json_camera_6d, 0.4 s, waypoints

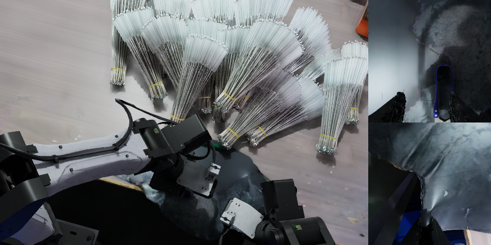R 149 252 815, -19 28 94, 52 -78 34, 9. L -4 132 824, 25 44 86, -36 87 -34, 41. Camera 864, 7 -35 -93
{"right": {"position": [0.149, 0.252, 0.815], "rotation": [-0.831, -0.557, -0.001, 0.523, -0.781, 0.341], "gripper": 0.009}, "left": {"position": [-0.004, 0.132, 0.824], "rotation": [0.898, 0.223, -0.380, -0.360, 0.868, -0.341], "gripper": 0.041}}

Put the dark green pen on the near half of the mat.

{"right": {"position": [0.149, 0.252, 0.815], "rotation": [-0.833, -0.554, -0.003, 0.519, -0.783, 0.344], "gripper": 0.000}, "left": {"position": [0.026, 0.078, 0.835], "rotation": [0.914, 0.187, -0.360, -0.322, 0.875, -0.362], "gripper": 0.057}}
